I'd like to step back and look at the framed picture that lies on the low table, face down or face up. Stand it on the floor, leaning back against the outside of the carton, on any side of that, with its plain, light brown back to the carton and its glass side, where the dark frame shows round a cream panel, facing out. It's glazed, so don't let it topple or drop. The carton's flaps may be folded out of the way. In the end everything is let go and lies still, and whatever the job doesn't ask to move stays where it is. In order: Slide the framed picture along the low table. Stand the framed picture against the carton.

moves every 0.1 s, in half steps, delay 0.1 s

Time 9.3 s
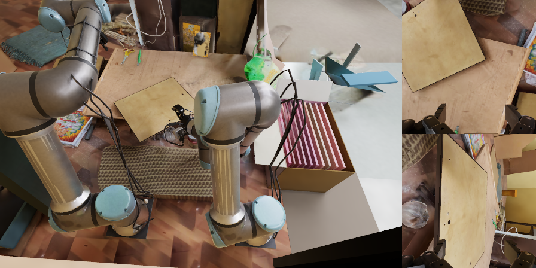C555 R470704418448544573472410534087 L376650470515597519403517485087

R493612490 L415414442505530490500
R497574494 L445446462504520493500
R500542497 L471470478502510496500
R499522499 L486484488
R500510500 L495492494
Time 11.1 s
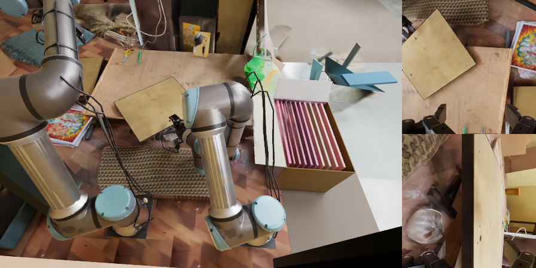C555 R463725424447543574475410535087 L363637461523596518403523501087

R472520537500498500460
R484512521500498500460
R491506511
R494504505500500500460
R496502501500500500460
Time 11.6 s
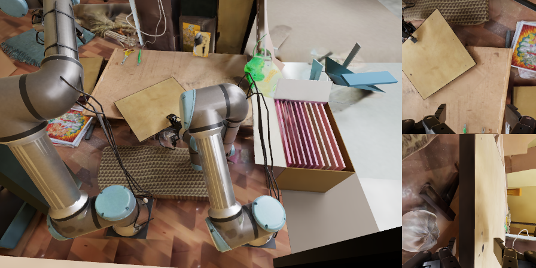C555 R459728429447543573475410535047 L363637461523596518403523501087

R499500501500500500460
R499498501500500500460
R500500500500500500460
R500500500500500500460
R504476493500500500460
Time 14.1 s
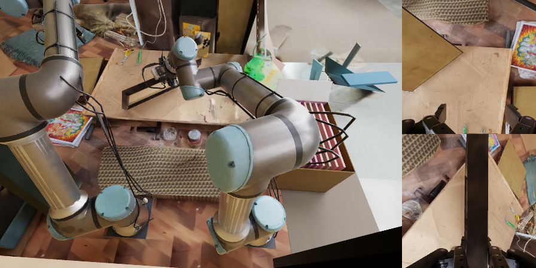C555 R461656436466581547453442566027 L363637461523596518403523501087

R511468495
R506478497
R503484500
R503486500
R500488500
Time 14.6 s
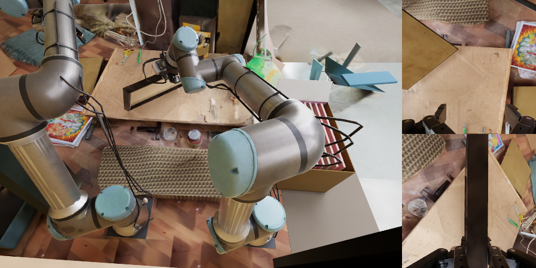C555 R463654435467583546452444567027 L363637461523596518403523501087

R500488500
R500488500
R500488500
R500488500
R500490500
R500492500
R500496500
hold
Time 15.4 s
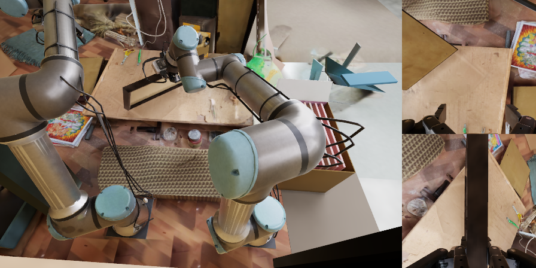C555 R463652435467582546452443567027 L363637461523596518403523501087

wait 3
R526488492497496500490
R550474483494492497490
R593454467489484494490
R626438453485478490490
R656422441482474487490
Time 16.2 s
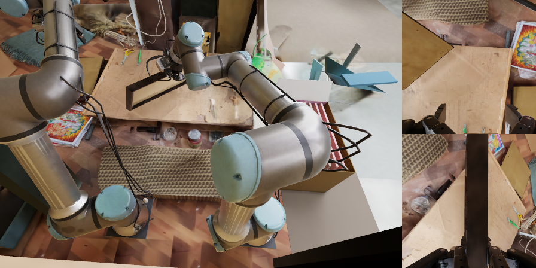C555 R470648433466584543448446566027 L363637461523596518403523501087

R673410433482470484490
R682404425481468482490
R686400418479466481490
R687398412481464480490
R687398409479462478490
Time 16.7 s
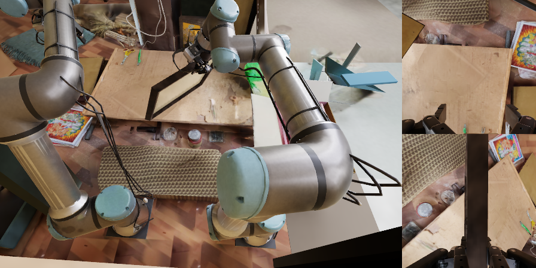C555 R497634423469590529433457561027 L363637461523596518403523501087

R687400407481462477490
R688402405481462477490
R694410408482464475490
R698414410482464475490
R703424415484466474490
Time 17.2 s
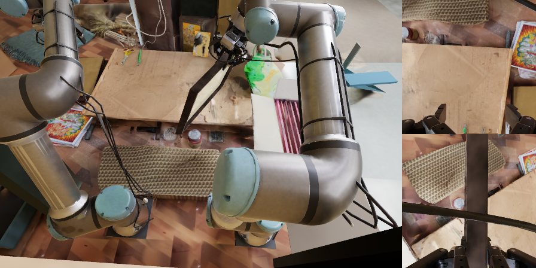C555 R526619410476596515418472549027 L363637461523596518403523501087

R708432420484468474490
R713442426484470474490
R717450433487472474490
R722464444487474474490
R726474454488476476490
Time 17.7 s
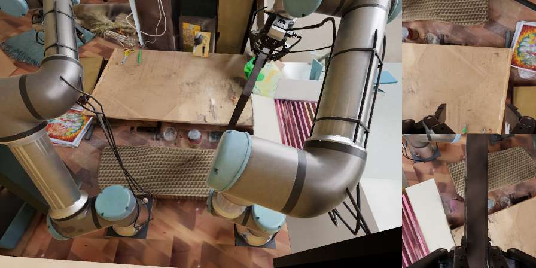C555 R554610400487599507409486538027 L363637461523596518403523501087

R729486466488478476490
R730492473489480477490
R733500479491482479490
R734504483491484479490
R735508484491484479490
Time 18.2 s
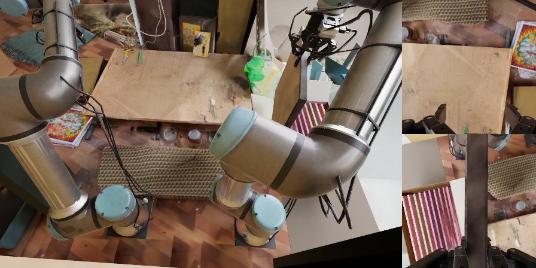C555 R589608395500600501404499528027 L363637461523596518403523501087

R737510486491486479490
R735514484492486477490
R735514484494486479490
R735516482494486479490
R734518480494486479490
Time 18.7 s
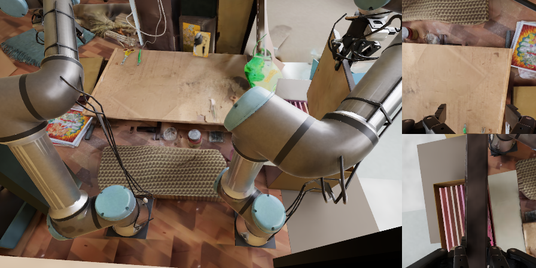C555 R624609394511599498403512520027 L363637461523596518403523501087

R734524477494486479490
R733528476494486479490
R723556477495486480490
R713580478496486481490
R680622484496488484490
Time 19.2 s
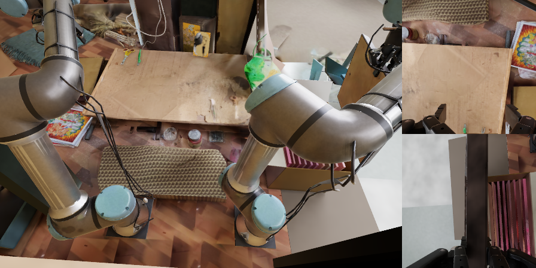C555 R662613391524597498404524512027 L363637461523596518403523501087

R650660487496490487490
R605690495497492491490
R568708499499494496490
R535712502
R513710505
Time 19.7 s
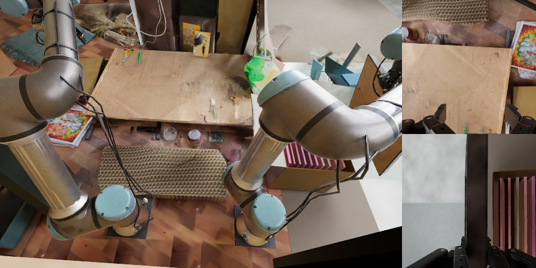C555 R680638390530595498405530507027 L363637461523596518403523501087

R498706507
R491702508498500504490
R488688508
R488674508
R487642507
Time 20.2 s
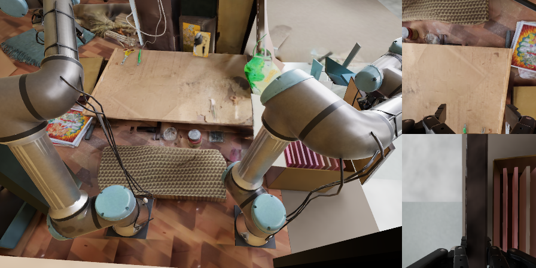C555 R680664391529596498405529506027 L363637461523596518403523501087

R486614505
R483592502
R480576502
R484556501
R489538500
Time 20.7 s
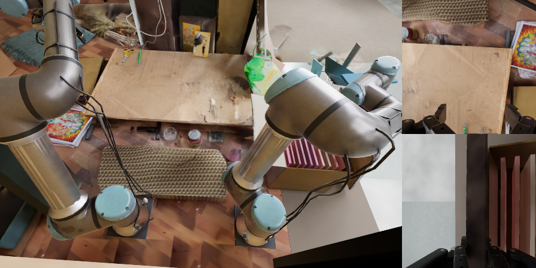C555 R678681392529596498404529507027 L363637461523596518403523501087

R493524498
R496516498
R496510498
R496508498
R499506499
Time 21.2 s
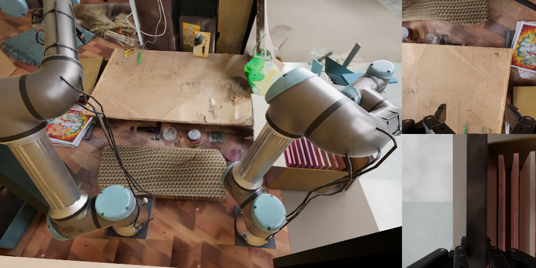C555 R677684392528596498404529506027 L363637461523596518403523501087

hold
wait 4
R497502500
R494504500
R494504500500500500515
R496504501500500500515
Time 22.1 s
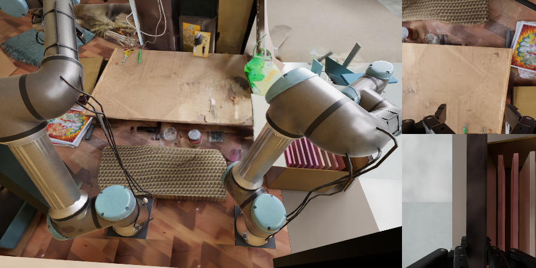C555 R677685392528596498404528506027 L363637461523596518403523501087

R497500500500500500540
R499498501501500499540
R499498501500500500540
R497496500500500500528
R490476501500500500516
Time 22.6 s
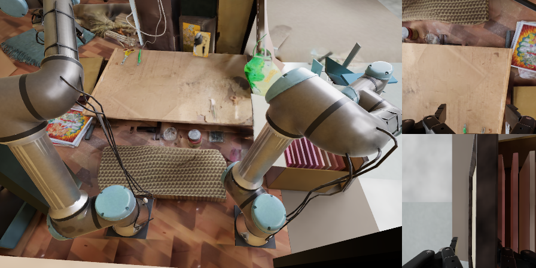C555 R677685392528596498404528506060 L363637461523596518403523501087

R484454501
R477426502
R470406503
R462382503500500500511
R456362503500500500511
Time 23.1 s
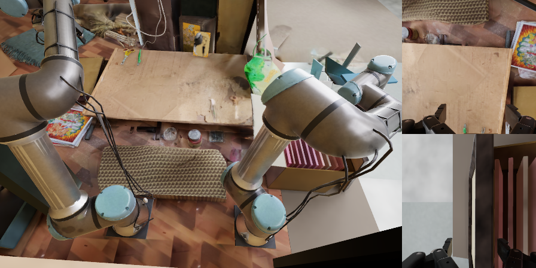C555 R675678392528596498404528506070 L363637461523596518403523501087

R456366503500500500517
R460374502500500500517
R470408501500500500510
R479440501500500500507
R487466501
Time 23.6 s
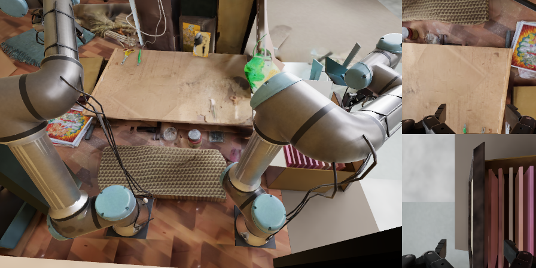C555 R669659393529596497404529506087 L363637461523596518403523501087

R492482500
R494490500
R497494500
R497496500
hold
